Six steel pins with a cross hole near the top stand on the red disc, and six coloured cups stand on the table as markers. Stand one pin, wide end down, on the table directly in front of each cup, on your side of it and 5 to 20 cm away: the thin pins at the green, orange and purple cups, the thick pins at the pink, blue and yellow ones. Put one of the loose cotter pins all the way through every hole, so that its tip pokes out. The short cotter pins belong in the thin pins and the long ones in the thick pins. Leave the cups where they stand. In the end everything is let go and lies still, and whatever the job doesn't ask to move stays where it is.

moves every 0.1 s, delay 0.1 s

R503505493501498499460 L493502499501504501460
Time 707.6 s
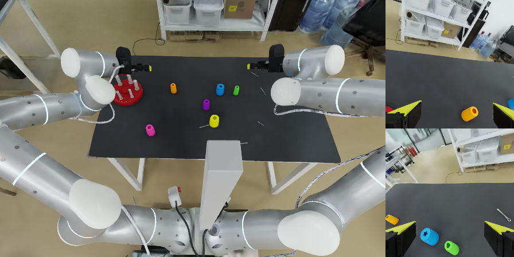C560 R572692448450564558586537534085e636600316 L437694449550565557586461468085e351615323

R506509485502497498460 L486504498502507502460
R511516475503495498460 L474506497503509502460
R513520469503494497467 L470507496504512503477
R511516478501497499479 L477504498502507501489
R509515477501496498492 L478502499502506501500
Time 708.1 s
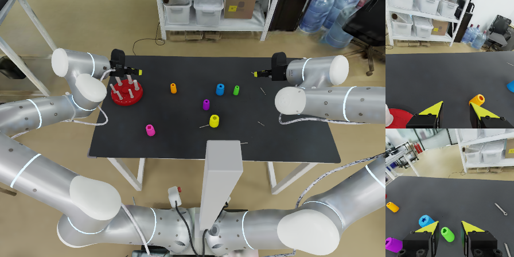C560 R575698440448563557585532542023e642602313 L429698447556565551581467452031e345618319

R510516473504494497500 L477503498504511503500
R511518471503495498500 L472504499504509503500
R512521469502495498500 L469504500504509503500
R512519469503494497500 L470504498504511503500
R512518471502495497500 L469504500503509503500
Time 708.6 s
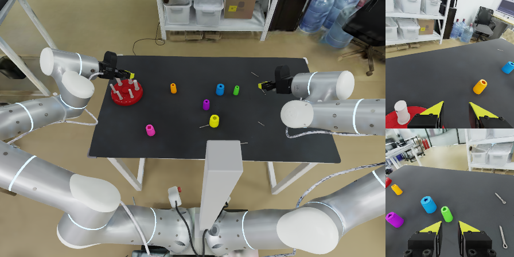C560 R580705428446563556582524552019e649605307 L419701445563565543571475434030e341620314

R513519470502495497500 L468504500504509503500
R513519469504494497500 L468505500504511503500
R512519471503495498500 L469505500503508503500
R512520470502495498500 L467505502504508504500
R513519469503494497500 L469506499504511504500
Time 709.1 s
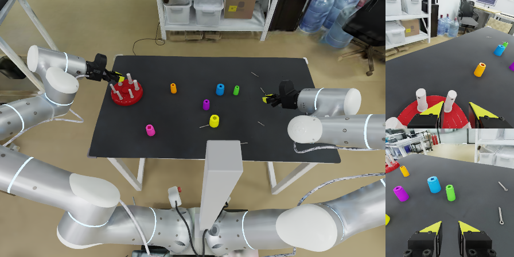C560 R585713415444563554577515562019e657609300 L407704444567566534557483420030e338622311

R513517471502495498500 L469505500504509503500
R513518471502496498500 L466506501504510504500
R512518470503495498500 L467508499504512504500
R509515475502496499500 L471505503503508503500
R509513479501497499500 L474505502503506502500
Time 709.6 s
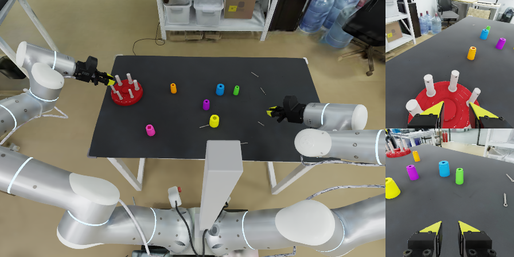C560 R590721401442563552571507570019e664614291 L394707442569568524539492408030e337624310

R507511482502497498500 L479505500503507502500
R507511482501497499500 L480506500502506502500
R504507488 L487504502501503502500
R504504492501500500500e502501494 L489503501501502502500
R503505493502499499500e500499496 L491503499501504501500
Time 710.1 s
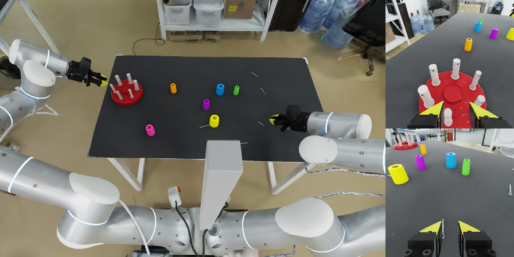C560 R593726394441563551567503574019e667618284 L386709442569570520530497405030e336626311

R501504492 L490503500501503501500
R501502493500498500500 L490504501501502501500
R501503493 L493503500
R503502497501500500500 L493503500500502500500
R502503496 L494503499501502501500
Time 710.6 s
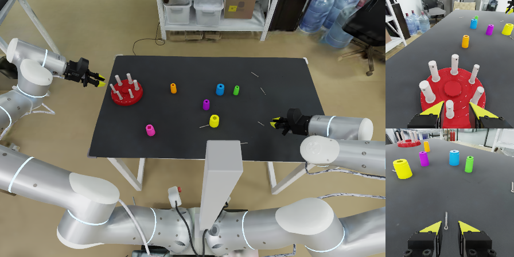C560 R594728391441563550566501575019e668618282 L383710442569570517525499403030e335627312

R501504495500499499500 L493503500501502501500
R501503495 L494503499
R501502496 L495502501
R500501497 L497502501
L499502500
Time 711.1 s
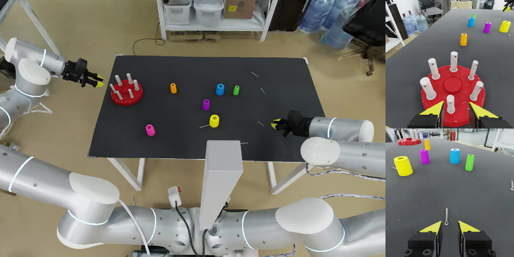C560 R595729389441563550565500576019e668618281 L381710442569571516522500403030e335628312

hold
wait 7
R498501501 L501502500
R497502502 L502503501
R496503503 L503505502
R496503502 L503504502
